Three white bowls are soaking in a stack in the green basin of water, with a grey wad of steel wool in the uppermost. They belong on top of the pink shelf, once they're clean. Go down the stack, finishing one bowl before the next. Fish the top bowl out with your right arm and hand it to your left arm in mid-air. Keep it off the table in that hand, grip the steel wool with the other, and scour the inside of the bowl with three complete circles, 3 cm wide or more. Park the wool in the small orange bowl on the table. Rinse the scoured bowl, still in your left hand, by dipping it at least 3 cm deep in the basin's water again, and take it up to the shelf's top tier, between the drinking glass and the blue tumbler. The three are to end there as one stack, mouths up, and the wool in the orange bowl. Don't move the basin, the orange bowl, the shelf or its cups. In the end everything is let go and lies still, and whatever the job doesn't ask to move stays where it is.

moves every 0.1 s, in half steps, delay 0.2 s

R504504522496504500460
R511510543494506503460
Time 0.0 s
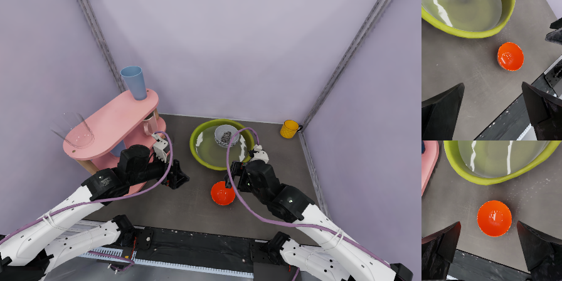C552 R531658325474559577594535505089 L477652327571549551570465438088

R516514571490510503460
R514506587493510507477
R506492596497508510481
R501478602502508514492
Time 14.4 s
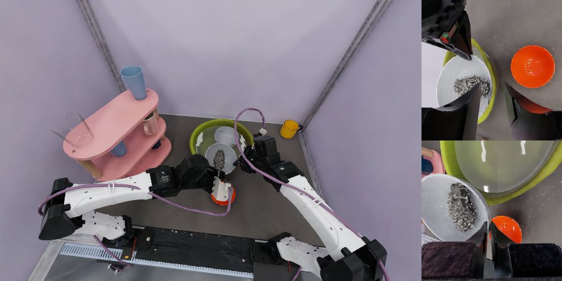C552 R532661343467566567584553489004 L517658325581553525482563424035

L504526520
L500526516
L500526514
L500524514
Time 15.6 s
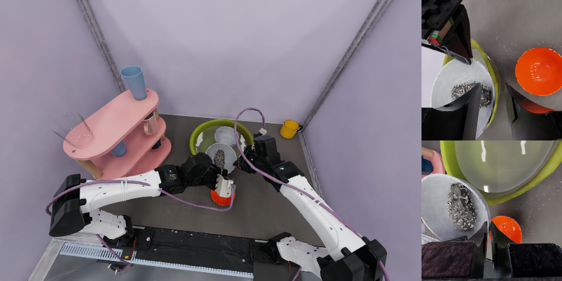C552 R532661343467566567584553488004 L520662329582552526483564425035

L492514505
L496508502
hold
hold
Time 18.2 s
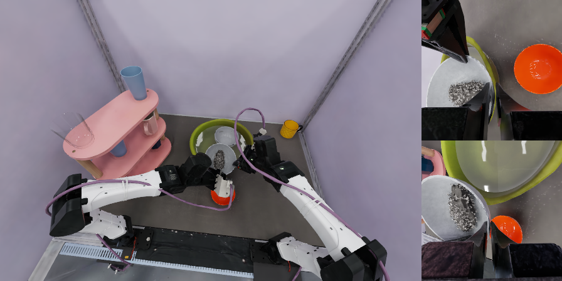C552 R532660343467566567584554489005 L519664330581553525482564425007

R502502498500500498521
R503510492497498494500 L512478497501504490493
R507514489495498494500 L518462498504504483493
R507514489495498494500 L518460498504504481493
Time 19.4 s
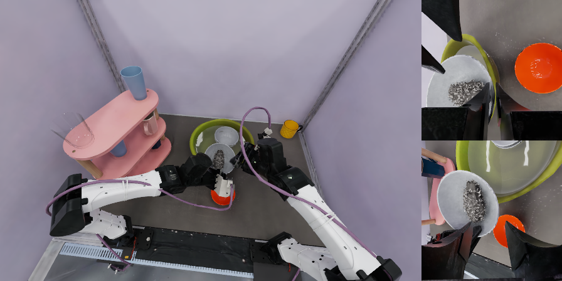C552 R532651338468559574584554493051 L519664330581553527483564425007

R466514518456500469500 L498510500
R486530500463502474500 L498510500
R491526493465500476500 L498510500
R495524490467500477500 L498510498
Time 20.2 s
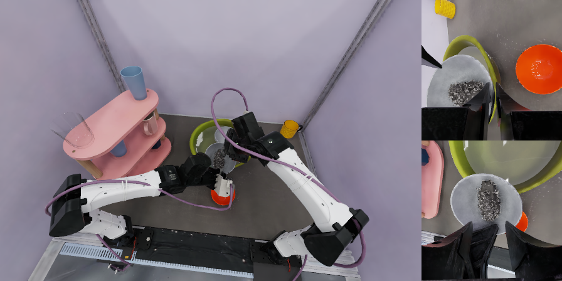C552 R521645343477578557592536488051 L519663330581552527483564425007

R499522494476502483500 L498508500
R503524492480502484500 L498508498
R501524492480502484500 L498508500
R499522492480502484500 L498508500
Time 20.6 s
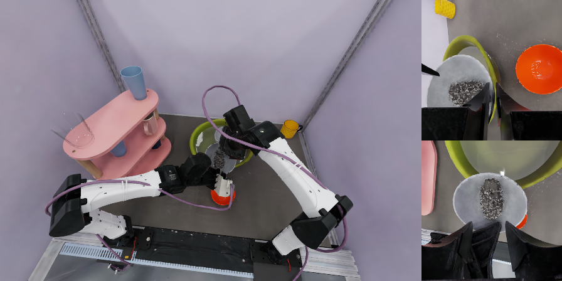C552 R519645344480584551594530487051 L519663330581552527483564425007

R500518496482502486500 L498508500
R503522494487502487500 L498508498
R511526491487504489500 L498508498
R511524491489504491500 L498508500
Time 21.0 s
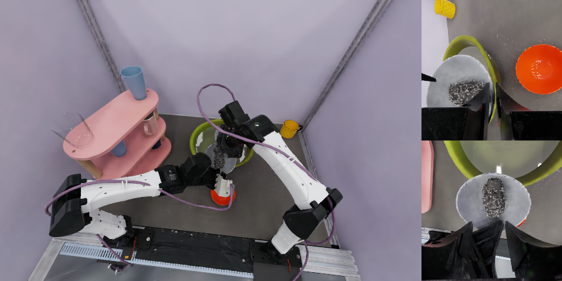C552 R517644345482587547595527487051 L519663330581552527483564425007

R509522493491504491500 L498506500
R508520495493504493500 L498504500
R506520497493504493500
R504516500495502494500
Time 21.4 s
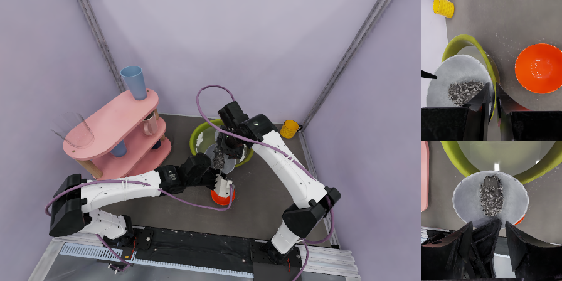C552 R518645344484588545596525486051 L519664330581553526483564425007

R502512498
R500506498
hold
hold
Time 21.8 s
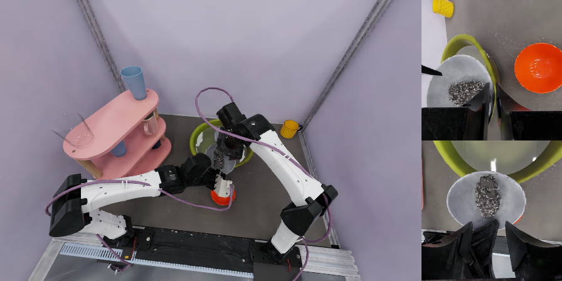C552 R518647344486589543596522484051 L518664330580553526483564425007

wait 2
R496516502
R491532507502500502500
R485550512502500504500
R478550521509500507500
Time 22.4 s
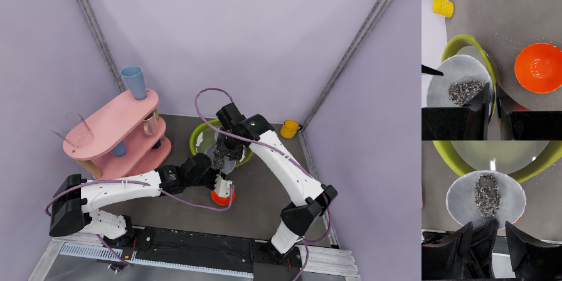C552 R518649343487590542596521484051 L518664330580553526482564425007

R480520522513500511500
R479506526515500512500
R481496528515500512500
R484494522513500511500
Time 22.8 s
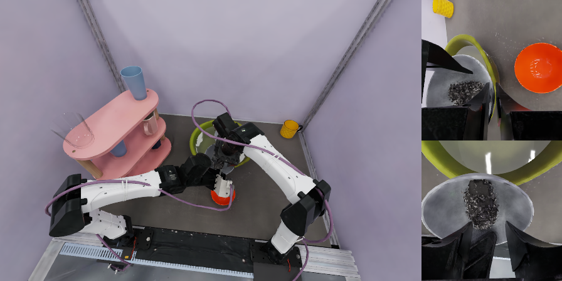C552 R517660344490592538597518483051 L518664330580553526482564425007

R488500517511500509500
R490502517511500509500
R490506517509500509500
R492500515509500509500
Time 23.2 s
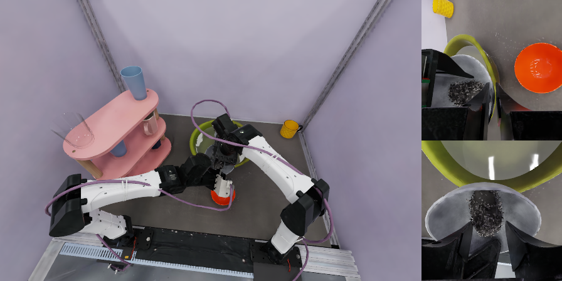C552 R516662346488591540597520484051 L518664330580553526482564425007

R490494515509500509500
R490496515509498507500
R490500515509498507500
R492504515507498507500
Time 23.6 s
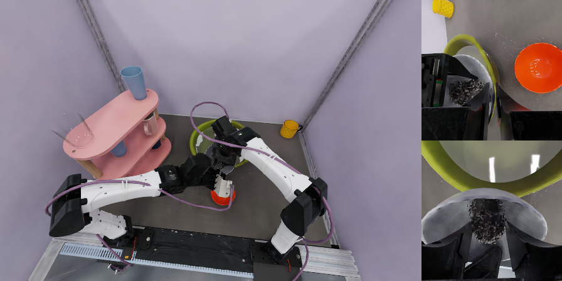C552 R515665347487590541596521484051 L518664330580553526482564425007

R493504513507498505500
R493496511507498505500
R493494511507498505500
R495492511505498506500
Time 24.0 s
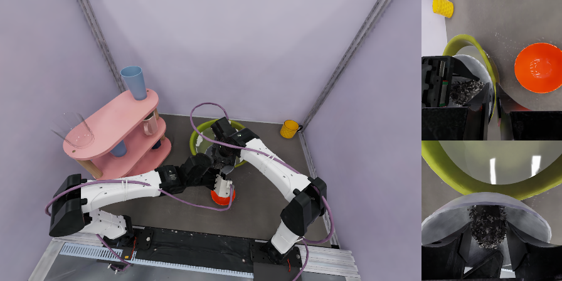C552 R515666347487590542596521484051 L518664330580553526482564425007

R495494509505498506500
R495494509505498506500
R493494507505498506500
R494494505
R496492502 L502496502
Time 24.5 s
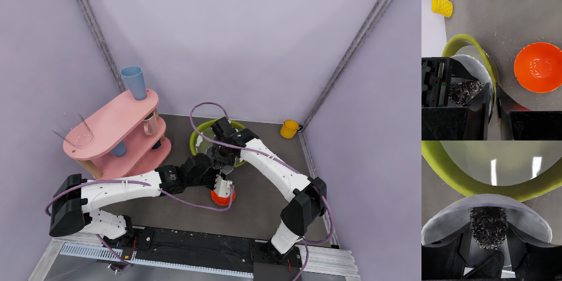C552 R514667348486589543596522484051 L518665330580554526482564425007

R498492500 L504494502
R500492500 L504494502
R502494500 L504494502
R504494498 L504494502
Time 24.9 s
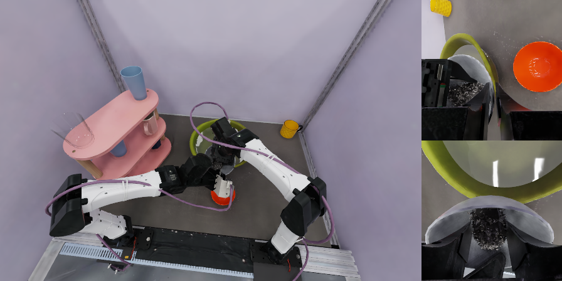C552 R513666349485589544596524485051 L518665330580554526482563425007

R504496498 L504494502
R504498498 L504494502
R504500498 L502494502
R504502498 L502494502
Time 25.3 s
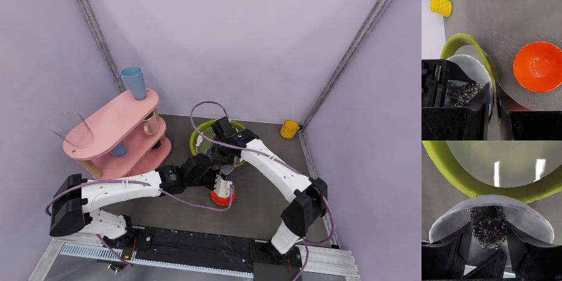C552 R513666349484588544596525485051 L518665330580554526482563425007

R504502498 L502496500
R502502498 L502496500
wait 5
R502502498498500498460
R502502498498500498460
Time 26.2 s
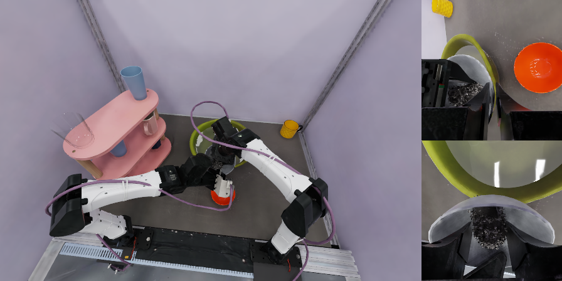C552 R513665349484588544596525485051 L518665330580554526482564425007

R500500500500500498460
R500500500500500500463
R500500502500500500463
R500500502500500500463
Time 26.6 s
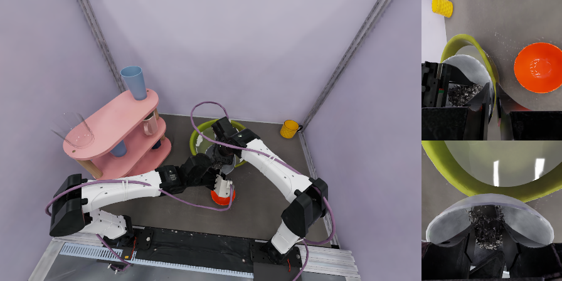C552 R514666348484589544596525485038 L518665330580553526482564425007

R500500502498510504490
R500500502497520506490
R500498502493532513490
R502498502492542517490
R502498502490548519490
R502498502490552521490
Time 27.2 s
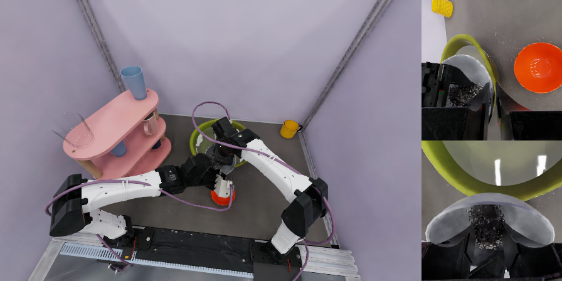C552 R513666348485589543594526479038 L518665330580553526482564425007

R502496502490554521490
R504496502490556521490
R504496502490556521490
R506496499490556521490
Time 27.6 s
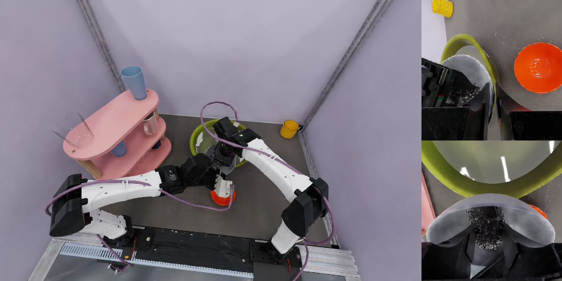C552 R513666348486590542585532459038 L518665330580553526482564425007

R506498499490556521490
R508498499490556519490
R508500499490552519490
R508500499490548517490
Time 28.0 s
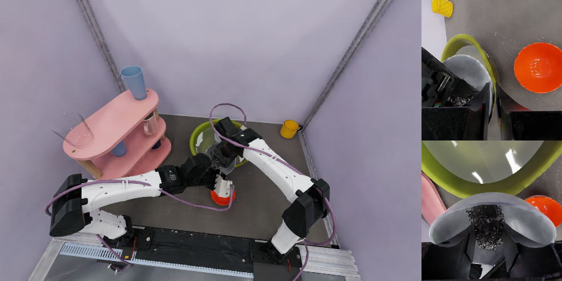C552 R513665348488591541570537439038 L518665330580553526482564425007

R508502499493536513490
R508500499495526509490
R508502497496516504490
R508500497498512502490
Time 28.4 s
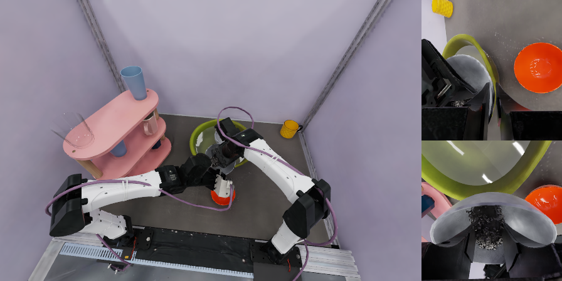C552 R513665349489591539555539426038 L518665330580553526482564425007

R508500497498508502490
R508500497498508500490
R508502497
R506502497
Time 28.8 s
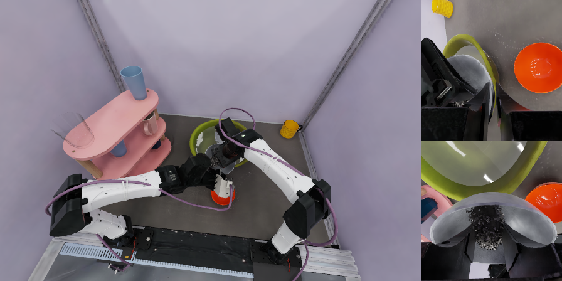C552 R514665348489591539552539424038 L518665330580553526482564425007

R504502500
hold
hold
hold
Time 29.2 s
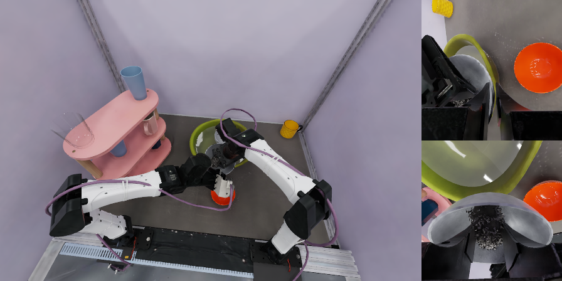C552 R514665348489592538550538422038 L518665330580553526482564425007

R496494515512500503490
R493488527521500508490
R506482540530504499490
R520474552537508488490
R537478540523512475490
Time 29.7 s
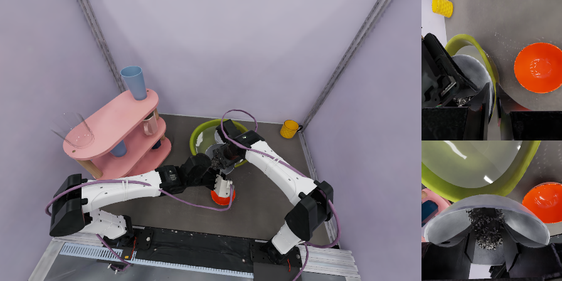C552 R515666348490591540549540423038 L518665330580553526482564425007

R551488523508516463490
R544506497488512465490
R540520480470510469490 L496504500
R518538464460502482490 L492514497497498506493
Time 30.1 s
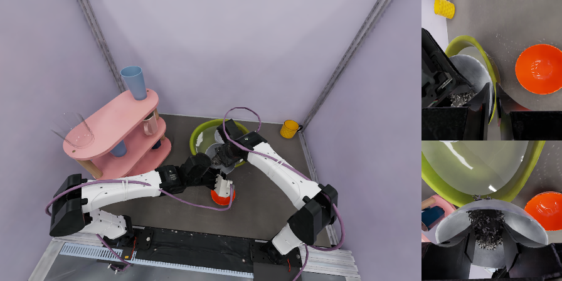C552 R518663350497588547549542424038 L519663330581552526483565426007

R499548452451496493490 L492516497497498506493
R476538448455486511490 L492514499496498504493
R454524451459482527490 L494508503
R438500469476480541490 L498504502
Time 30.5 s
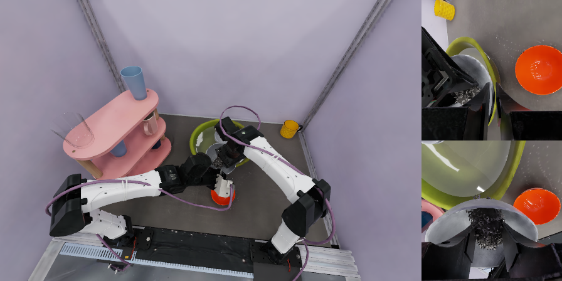C552 R520664346502594535551529419038 L519664330581553525482564425007

R426484484491478549490
R426476508511482547490
R431470528527488547490
R445468550542494534490
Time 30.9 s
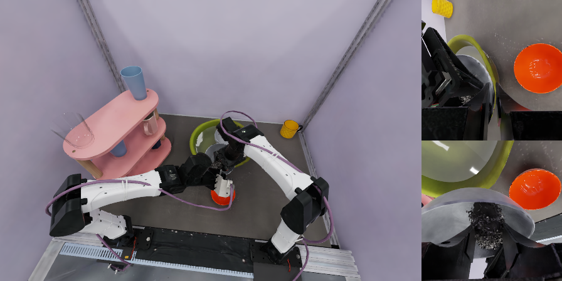C552 R515666342488596524550527418038 L519664330580554526482563424007

R457470569551500525490
R480476579551504504490
R503482582551510488490
R529484565539514472490
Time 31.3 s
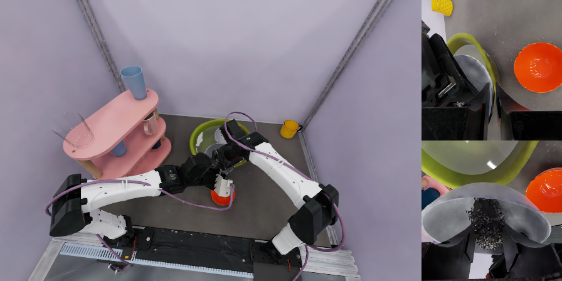C552 R512664346477590538546544423038 L518664330580554527483563424007

R547486547528516461490
R557490524511516455490 L500504498
R565494507495518452490 L498506498
R555510488477514458490 L498506498
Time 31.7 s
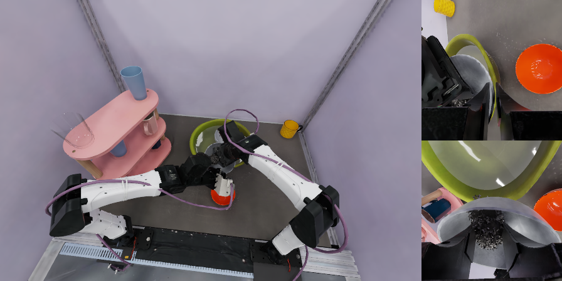C552 R515663351488586550547550427038 L519664330581553527484564425007

R543534469462510466490 L492514497497500506493
R521548455454502481490 L487520495497498508493
R500550446449494494490 L488518497497498508493
R476536448455486511490 L490512501499498506493
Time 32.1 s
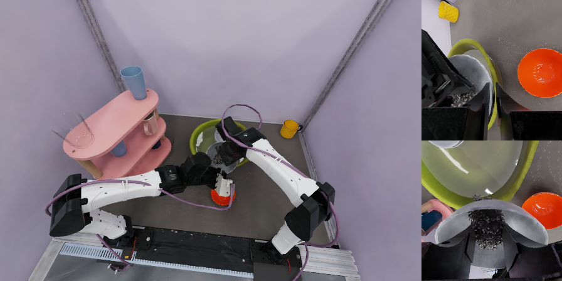C552 R520662349502590543550537421038 L520662330583550526484565426007

R455520453461482528490 L494502505
R436496469478480541490 L500494504
R424480484491478549490 L502492504
R424474508511482549490 L504490502
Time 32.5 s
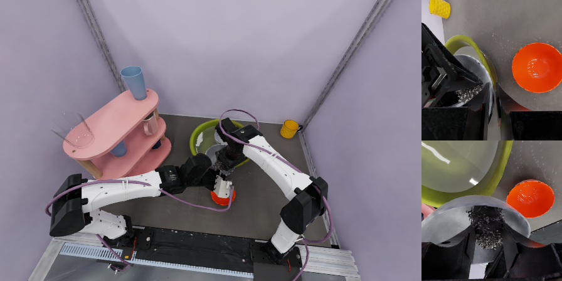C552 R518666343497596526550524417038 L518665329580554525481563424007

R433466531527488547490 L504492502
R450466554544494535490 L506490501
R460468573553500524490 L506488501
R485476580553506504490 L508490501
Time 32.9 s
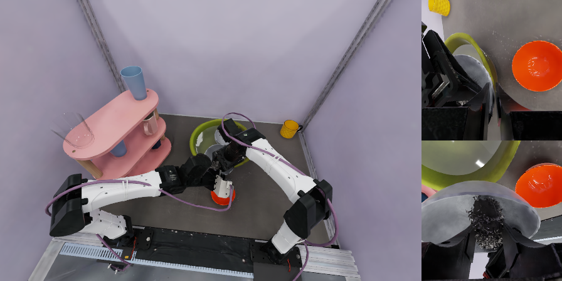C552 R513665343481594528548534419038 L518666330579555526481563424007

R507482584551512486490 L508490499
R529484567539514470490 L506490501
R549486547528516459490 L506490501
R559490522509516455490 L504492502
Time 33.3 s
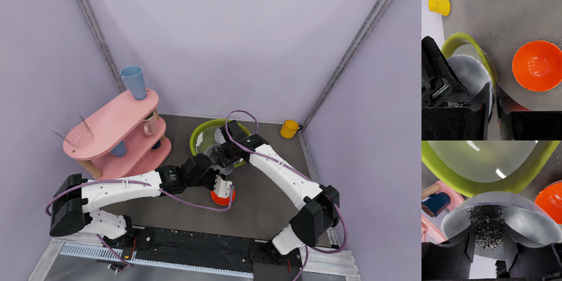C552 R513664351481586547545550426038 L518666330580555526481563425007

R565494503495518452490 L504494500
R555510486478514460490
R543532471464510466490 L494508497496498504493
R521544457454502481490 L490514497495498507493
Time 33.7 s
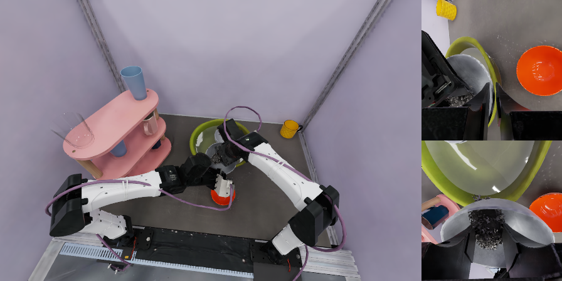C552 R518661351496587550548545425038 L520663330582551526483565426007

R501546450451494493490 L490512499497498506494
R476534448455486511490 L494506501
R455520453461482526490
R438496469478480541490 L502494504
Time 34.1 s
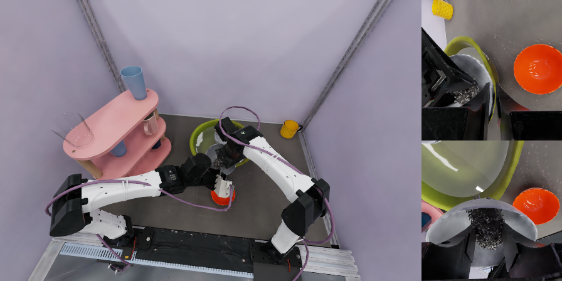C552 R520665346503594534551528418038 L519665329581553525481563425007

R424480484491478549490 L505492506
R425474510511482549490 L504490504
R431466532529488547490 L506490501
R450466554544494535490 L506490501
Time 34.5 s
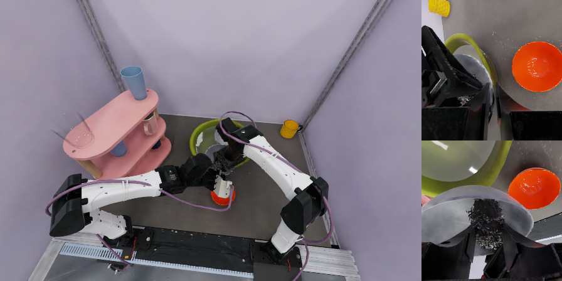C552 R515666342488596523550526418038 L518666329580555525481562424007

R460468573553500524490 L506490501
R483474582553506504490 L506490501
R505482584551510488490 L506490501
R529484567539514472490 L506492501
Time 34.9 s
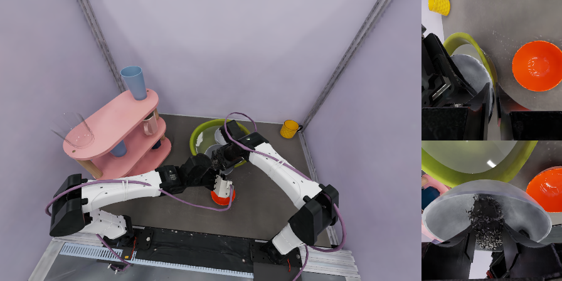C552 R511664346477590538546544423038 L518666330579555526482563424007

R549488547528516459490 L504496500
R559492524509516455490
R567494507495518452490
R557512488477514458490
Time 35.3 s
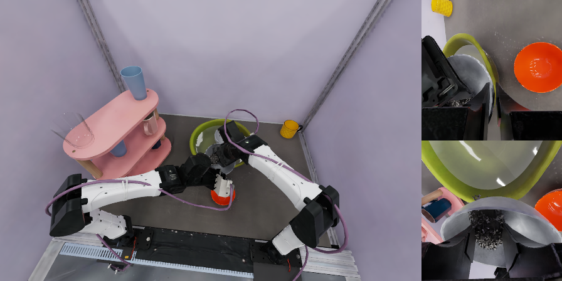C552 R514663351488585551547550427038 L518664330580553527483563425007

R543534469462510464490 L494512497
R521548453453502479490 L490520497495498509494
R502552445449494492490 L488518497497498508494
R476540444453486511490 L492512499497498506494
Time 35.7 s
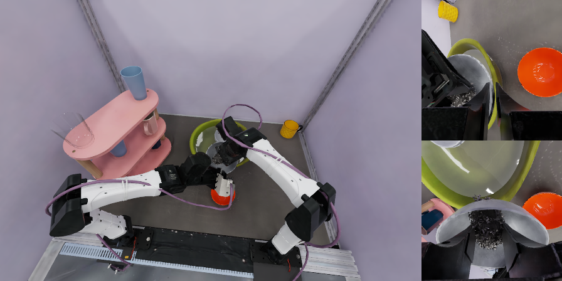C552 R519662350501590544549538422038 L520662330582551526483565426007

R454524451459480527490 L494506501
R436498471476480541490
R424482484491478549490
R425474510511484549490
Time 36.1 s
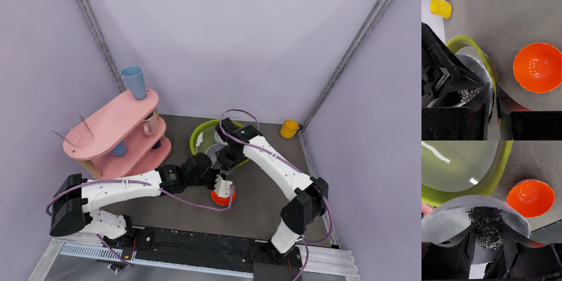C552 R518666343497596526551524417038 L519665330580554525481563425007

R431468530527488547490 L502496500
R460458543539496526490 L504494502
R486450552543502507490 L506492499
R509438531531504491490 L506492499
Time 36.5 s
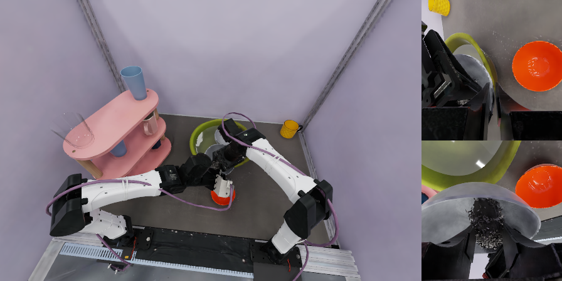C552 R513665343481594528548534419038 L518665330579555526481562424007

R531436511518506478490 L506492499
R531420485506504479490 L506492501
R526408463496500484490 L504494502
R516442462493498489490 L504494502
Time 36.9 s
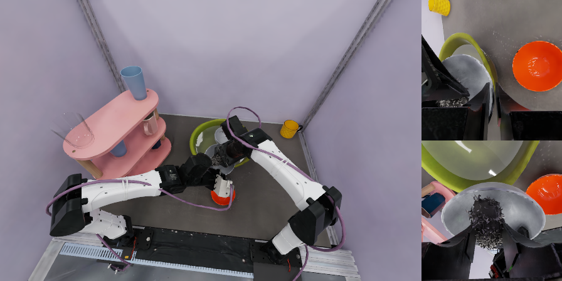C552 R516657347485590541546543423038 L518665330579555526481563424007

R509478469489498491490 L502496502
R502508480489498491490
R495508490493496495490
R490504499
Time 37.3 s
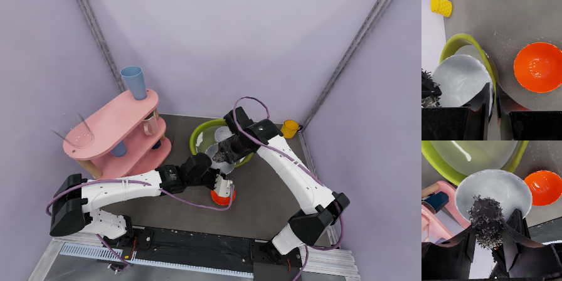C552 R519647343489591541548541422038 L518665330580554526482563424007

R486500504
R487500506
R489502507
R494504505
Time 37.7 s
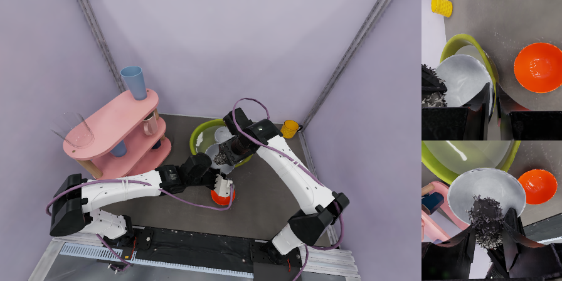C552 R519647341490591539549539422038 L518664330580554526482563425007

R498504502
hold
hold
hold
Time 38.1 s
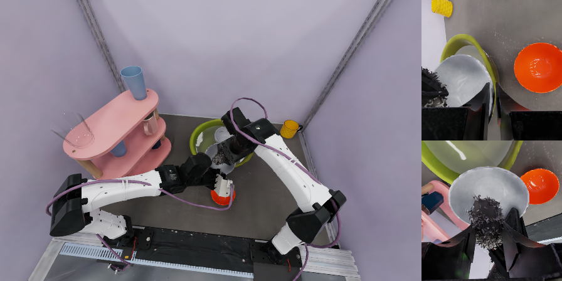C552 R518648342490592539549538422038 L518664330580554526482563425007

R518500500
R538502500498502500490
R566506497496502498490 L500500504494500501494
R588508492494502499490 L501500508488500499494
R585506485 L499500510486500502494
R577512467494498501490 L492510521472498505494
R569522452494496501490 L488522523461498510494
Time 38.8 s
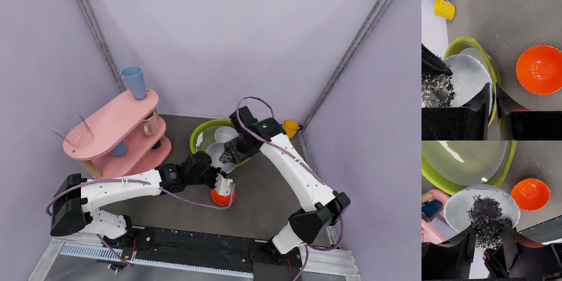C552 R527649344494592538547536419038 L520662331582552525483564425007

R550522456494494501490 L488528515463500512494
R523528451496494502490 L483532512455500513494
R498534446498494504490 L483534506449504514494
R487552433496496504490 L483532510441504514494
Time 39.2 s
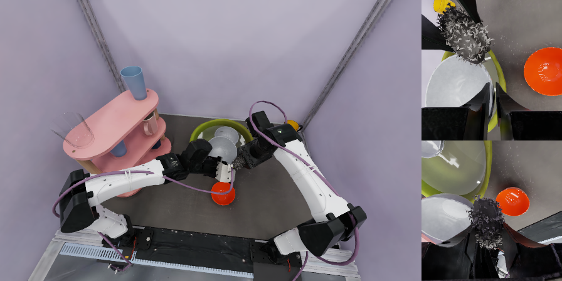C552 R538652339496594535547532418038 L520660337582553522485556419007

R480552432499500506490 L482530518439502513494
R475550440501504506490 L479532510435504515494
R474552447500508504490 L478532500431506516494
R473558455498512502490 L479532496429506516494
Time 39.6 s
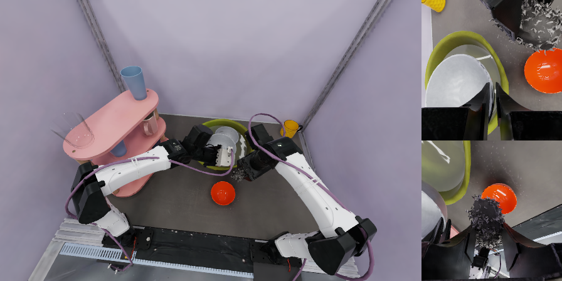C552 R538659328496595531550529419038 L520659345581558512484540410007

R471564459496514500490 L477530492427506514494
R467568473492516499490 L475530489427506514494
R462568484490518499490 L472528485425506514494
R472550497494518499490 L473528471437506513494
